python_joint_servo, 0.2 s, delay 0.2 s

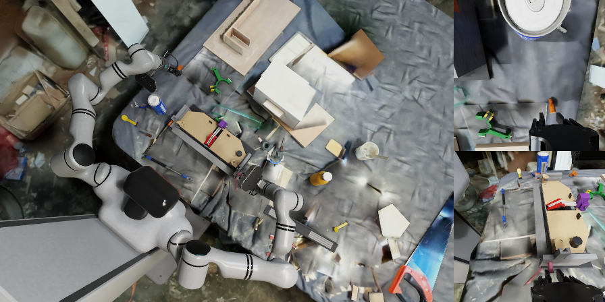R joints 32 66 -111 -88 -78 -79 113, 306 -188 95, -1 50 -87, 100 1 0, 19. L joints -46 -77 103 66 122 79 -17, 490 331 84, 36 1 -93, 3 100 2, 31. Camera 179 -200 1321, 14 11 -98, 63 -78 0
right.servo_j([0.562, 1.149, -1.942, -1.530, -1.360, -1.370, 1.976])
right.gripper.move(0.019)
left.servo_j([-0.795, -1.343, 1.801, 1.151, 2.132, 1.370, -0.303])
left.gripper.move(0.031)

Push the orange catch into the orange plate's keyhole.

left.servo_j([-0.791, -1.371, 1.801, 1.083, 2.166, 1.316, -0.330])
